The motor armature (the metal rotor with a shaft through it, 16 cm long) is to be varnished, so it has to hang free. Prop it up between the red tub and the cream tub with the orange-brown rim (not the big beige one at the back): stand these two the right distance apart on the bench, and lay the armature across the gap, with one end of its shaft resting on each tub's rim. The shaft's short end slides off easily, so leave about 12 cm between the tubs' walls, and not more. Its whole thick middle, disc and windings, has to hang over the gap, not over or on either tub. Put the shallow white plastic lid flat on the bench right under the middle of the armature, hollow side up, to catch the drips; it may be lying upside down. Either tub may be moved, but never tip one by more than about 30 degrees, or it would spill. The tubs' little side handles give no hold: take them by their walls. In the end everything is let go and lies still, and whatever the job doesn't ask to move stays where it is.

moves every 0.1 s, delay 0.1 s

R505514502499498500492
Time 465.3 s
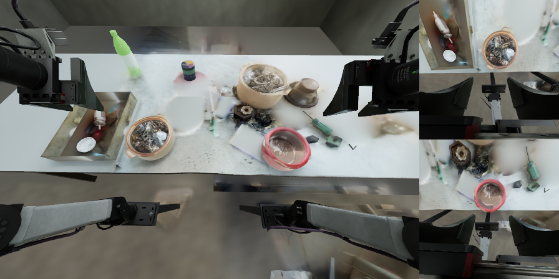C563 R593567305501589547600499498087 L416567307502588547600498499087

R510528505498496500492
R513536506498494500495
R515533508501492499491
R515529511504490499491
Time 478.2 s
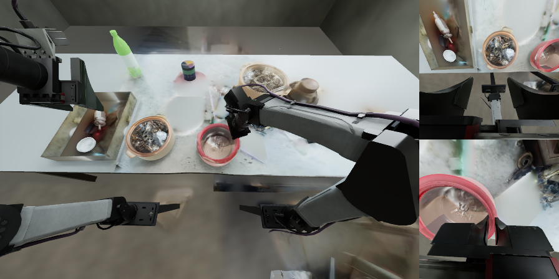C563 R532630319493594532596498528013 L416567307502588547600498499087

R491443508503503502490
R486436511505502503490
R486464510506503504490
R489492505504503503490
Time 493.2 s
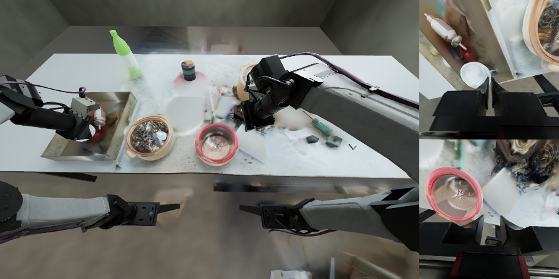C563 R545606316492593534597499525040 L382613308501593538586519453005

L544489499503511498496
L543490497503510498496
L545491496503511498496
L553492495502512497496
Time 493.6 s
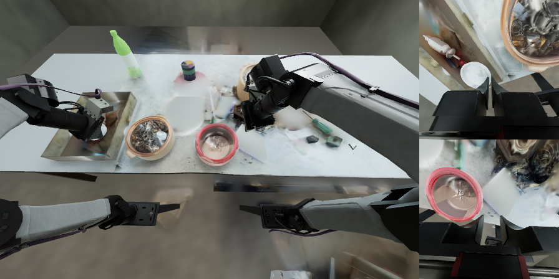C563 R545606316492593534597499525040 L395612308505592538579519442005

L542490495503509497496
L541491494502508497496
L544493493502508497496
L553494492501510497496
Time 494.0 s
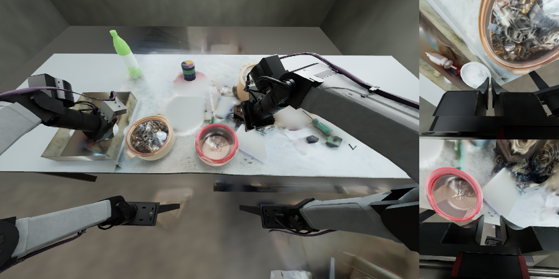C563 R545606316492593534597499525040 L405611308510592538572520434005

L541493492501507498496
L537492492501506499496
L539493491501506499496
L547494490501509499496
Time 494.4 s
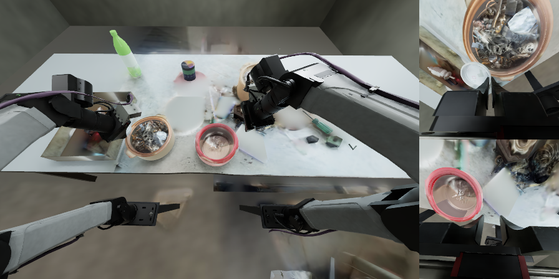C563 R545606316492593534597499525040 L418611308515592537564519425005

L536493491501506498496
L534493492502505499496
L537493493502506499496
L546493493502509499496
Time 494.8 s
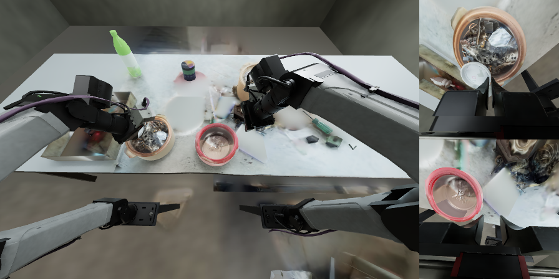C563 R545606316492593534597499525040 L431612307519592534555519419005

L536492495502506498496
L534492496503505498496
L537492498503506498496
L546492498503509498496
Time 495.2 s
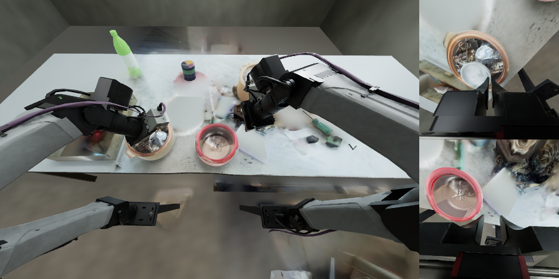C563 R545606316492593534597499525040 L444612304523593530544518412005

L537492501503506498496
L537490504504505497496
L540487506505506497496
L549485506505509496496
